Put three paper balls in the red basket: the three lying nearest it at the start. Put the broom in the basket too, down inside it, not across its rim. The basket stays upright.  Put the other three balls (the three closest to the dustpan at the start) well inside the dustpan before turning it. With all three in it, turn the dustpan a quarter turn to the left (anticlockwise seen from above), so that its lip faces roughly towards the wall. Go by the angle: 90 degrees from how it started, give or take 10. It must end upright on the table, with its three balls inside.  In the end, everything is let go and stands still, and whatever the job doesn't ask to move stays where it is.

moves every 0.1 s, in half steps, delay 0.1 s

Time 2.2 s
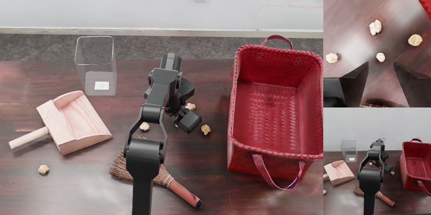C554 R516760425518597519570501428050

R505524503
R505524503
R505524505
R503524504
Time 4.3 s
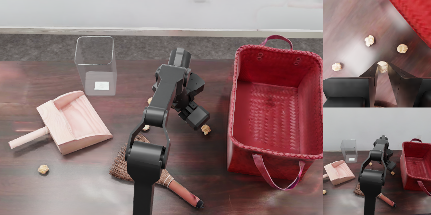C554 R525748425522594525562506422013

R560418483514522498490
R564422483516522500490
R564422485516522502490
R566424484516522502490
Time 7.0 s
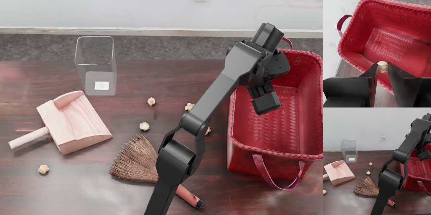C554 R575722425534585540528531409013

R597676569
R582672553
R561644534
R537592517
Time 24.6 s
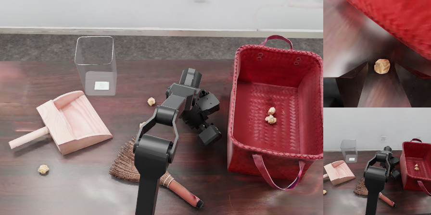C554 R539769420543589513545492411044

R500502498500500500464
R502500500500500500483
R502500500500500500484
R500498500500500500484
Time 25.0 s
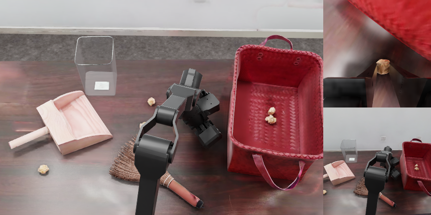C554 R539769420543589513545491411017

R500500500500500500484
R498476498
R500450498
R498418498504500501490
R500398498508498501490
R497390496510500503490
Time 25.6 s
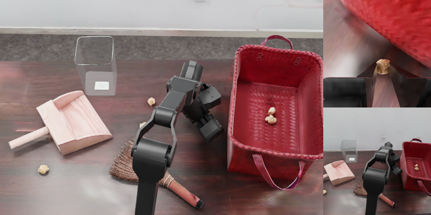C554 R539757419543589515545493411017

R499390496510502503490
R512394486510506503490
R527398476511510504490
R542404468513512504490
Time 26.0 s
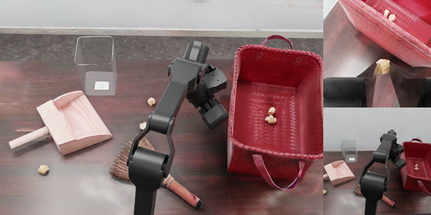C554 R542733417541589521543501409017

R545408463513512504490
R553414458513514504490
R554414456513514506490
R556416455513512506490
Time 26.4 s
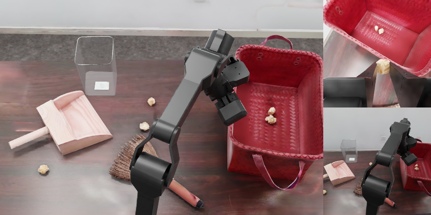C554 R552715410541588525533512406017

R556418455511510504490
R545438465508506503490
R534456473506504501490
R516478488
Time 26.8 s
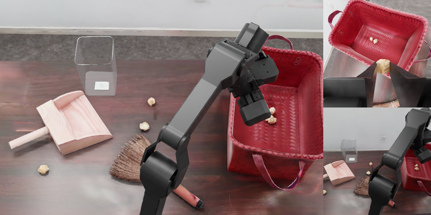C554 R562702402540587528527518406017

R506492497
hold
hold
hold
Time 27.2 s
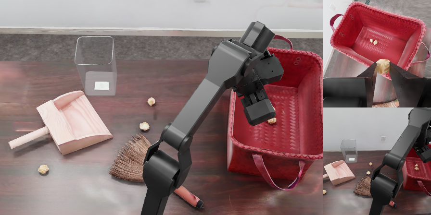C554 R562701402540587529527519406017

hold
R509514509498500502490
R531550532497500507490
R561602558496498511490
R579648573494496515490
R585682571494498517490
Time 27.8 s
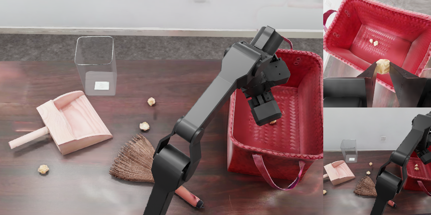C554 R570715409535590527527518405017

R579698559495498519490
R565690543494498517490
R548656525496498513490
R526600510497500508490
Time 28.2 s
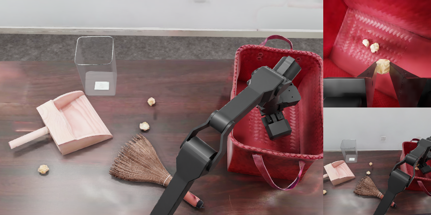C554 R584753419524594523525517405017

R510542503
R500508502
hold
hold
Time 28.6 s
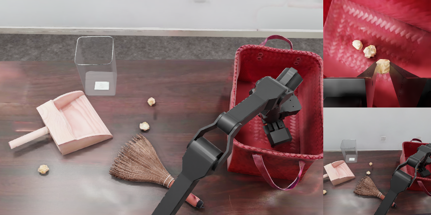C554 R587762420521595522525517405017

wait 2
R500508500
R502514500
R498520502502500502490
R500522500
R498520500
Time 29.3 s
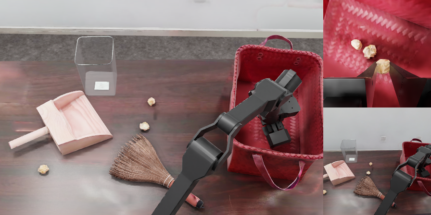C554 R587764420521595523525518405017

R500514500
R500508500500500500522
R500504500500500500522
R500500500500500500520
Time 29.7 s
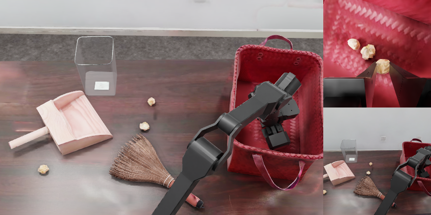C554 R587767420521595524525518405028

hold
hold
hold
hold
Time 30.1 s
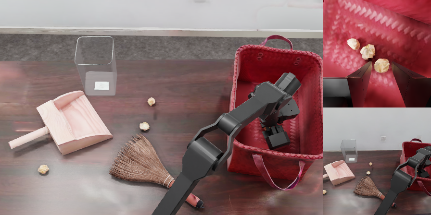C554 R587767420521595524525518405037

hold
R498476498
R500450500502498500500
R493418495504488497518
R487400492503476495518
R477404483503468492508
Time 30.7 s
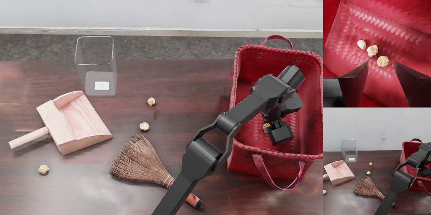C554 R586752419520594527532519407058

R469418478501464492500
R466434477499464490500
R464440475496464488500
R464444477498464488500
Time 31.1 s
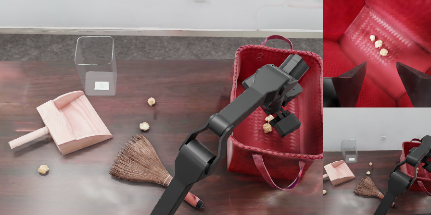C554 R581739416519593531553517417055

R464448477498464488500
R462450475498464486500
R462452475496464486500
R462454475496466486500
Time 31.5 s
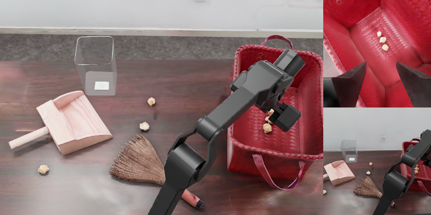C554 R574728411518592535573511433055

R462454475498466486500
R462454473498464486500
R460454474496464486500
R455452470498466486500
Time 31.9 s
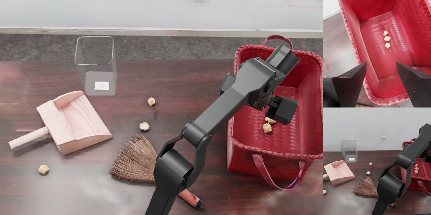C554 R565717406517591538590502456055

R453448468498466484500
R448442465500466484500
R442440462500464486500
R451448467501472490500
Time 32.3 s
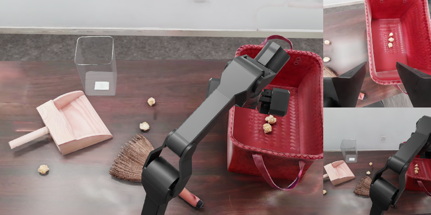C554 R555705399517589543597492479055

R462458473501482492500
R480478487499492496500
R492494497
hold
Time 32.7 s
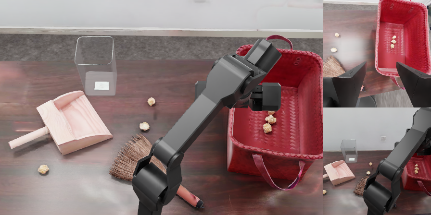C554 R550699396516588544599489487055

hold
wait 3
R498504500500498500500
R494516499498492498500
R487528496494484499500
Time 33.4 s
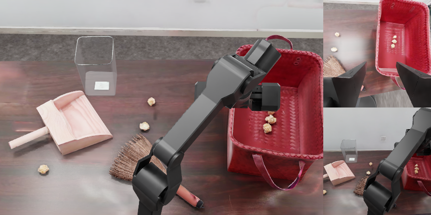C554 R549701396515589543599489489055

R479544495490476499500
R471558492488470500500
R464572487488464498500
R455580482488458500500
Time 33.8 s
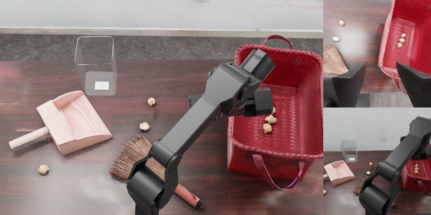C554 R544712394507592539599488510055

R450586477488454500500
R445592470488454502500
R440596464488452502500
R437596459490452503500
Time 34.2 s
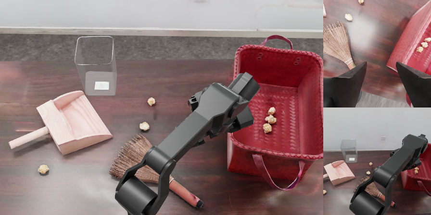C554 R534728389496595532592491538055

R437592455492454503500
R437586453494456503500
R440578452495460505500
R445568457497464505500
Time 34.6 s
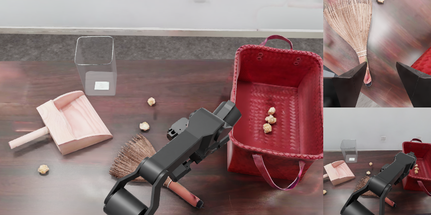C554 R521746380484596524576497565055

R456554462497472505500
R465540471498478502500
R479522483500488502500
R493510493
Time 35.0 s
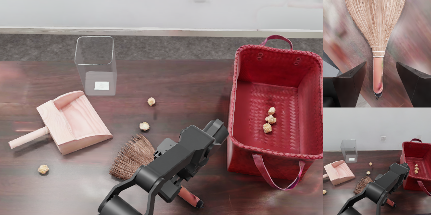C554 R512756373477596518562500579055

hold
hold
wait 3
R498508502
R494518503
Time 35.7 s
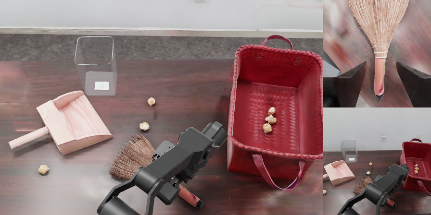C554 R512756373477595519562500579055

R493522505
R495522507
R497522507
R497522507
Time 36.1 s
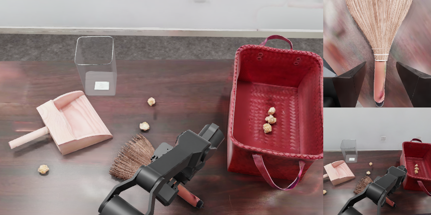C554 R511761374477595519562499579055

R495522507
R493524505500498500500
R495522505
R495522505
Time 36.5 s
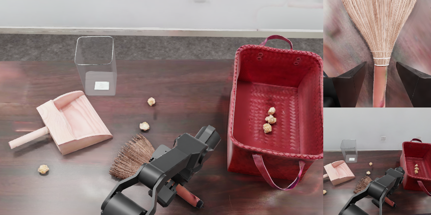C554 R510765375477595519561499579055

R497518505
R496514503
R500506502500500500460
R500502500500500500460
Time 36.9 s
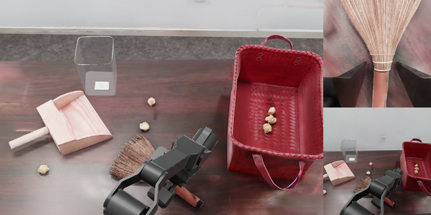C554 R509768375477595519561499579041

R502500502500500500460
R500500500500500500471
R500498502500500500472
R502500500500502500472
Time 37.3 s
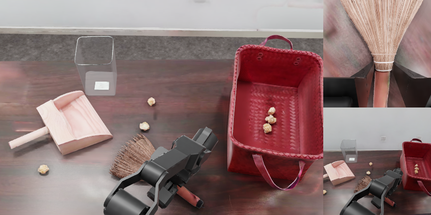C554 R509768375477595518561500579029

R502476502502502498490
R500452500503504495490
R518420510510510488490
R530404512516516484490
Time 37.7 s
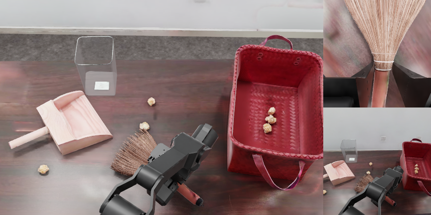C554 R510760376480596522563495578028

R547400519519520481490
R556406522518524483490
R563412527516524488490
R567414529519524489490
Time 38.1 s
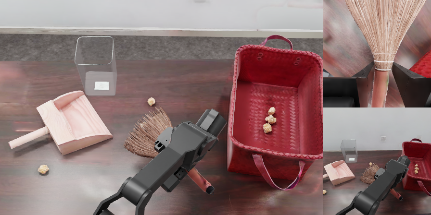C554 R520743380495594534571480567028

R569418528519526491490
R571420528517526493490
R573422530518526495490
R573424532518526495490
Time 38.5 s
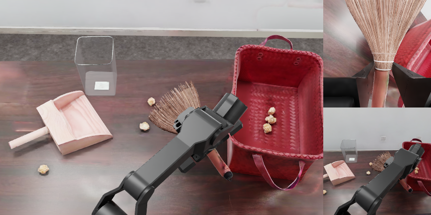C554 R534727386507589545580468550027

R576424533520526495490
R576424533520524497490
R578426533520522497490
R578428533520522497490
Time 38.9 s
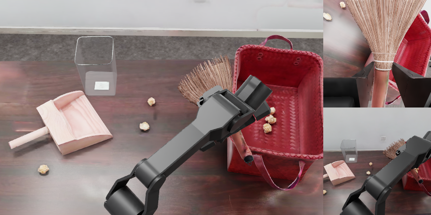C554 R550712392519582554586460531027

R580428533520520497490
R578428533520518497490
R578428533520516497490
R578428535520514497490
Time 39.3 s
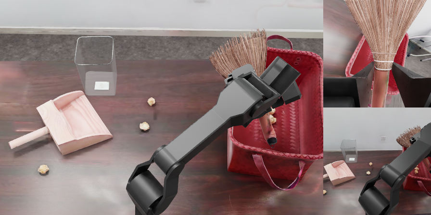C554 R568696400530573561589455511027

R561444530516510496490
R546460522512508496490
R524480511506504499490
R508492501
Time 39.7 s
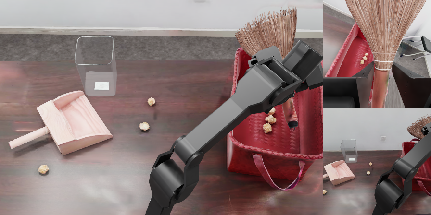C554 R578689404535567565588452503027

hold
hold
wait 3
R510528513499502506490
R534596538494510525490
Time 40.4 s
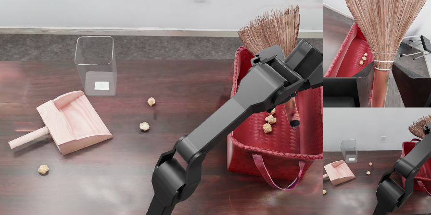C554 R579689404534567565588453502027

R554688565487520548490
R553758573479530562490
R533780560474532560490
R509748537477528550490
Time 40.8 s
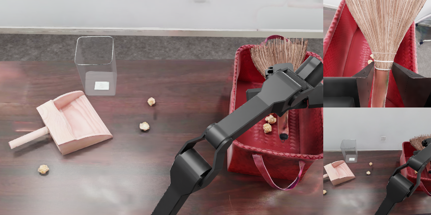C554 R587728416519582553598483491027

R496666517485520533490
R497566505494510513490
R500508502
R500496500
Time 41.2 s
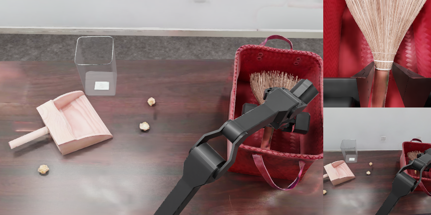C554 R586756419508590544598501480027

hold
hold
hold
hold
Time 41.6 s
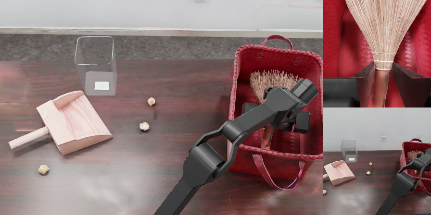C554 R586756419509590544598500480027

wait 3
R502508500
R500516502
R500522500
R502526498
R502522500
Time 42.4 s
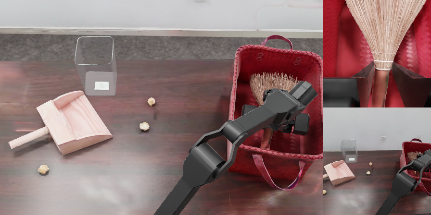C554 R586759419509590544598500480027

R502514500
R500508500498500500518
R500504500498500500518
R500502500500498500517
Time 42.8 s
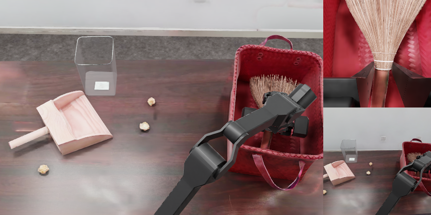C554 R587761419509590543598500480045

hold
hold
hold
hold
